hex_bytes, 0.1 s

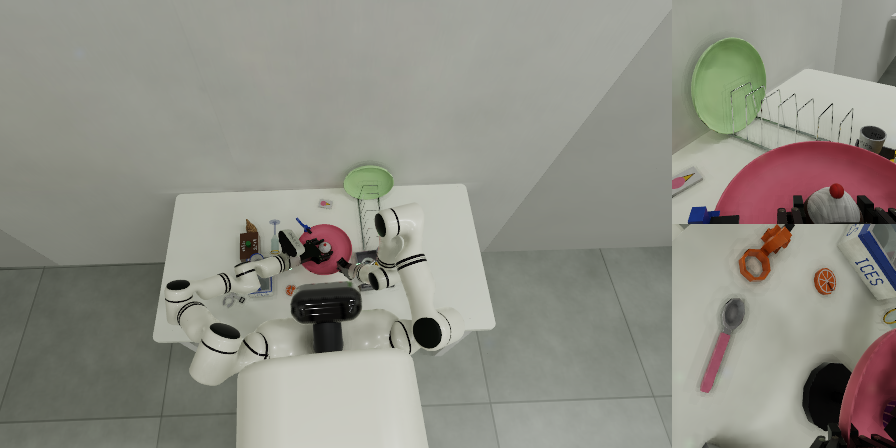R 2 1323 513, -36 84 40, -57 -54 62, 6. L -56 1309 585, 68 53 50, 58 2 -81, 49. Camera 1438, -1 89 46, 100 1 0

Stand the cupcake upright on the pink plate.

800800800800800800FFF7F87FE800800800800501
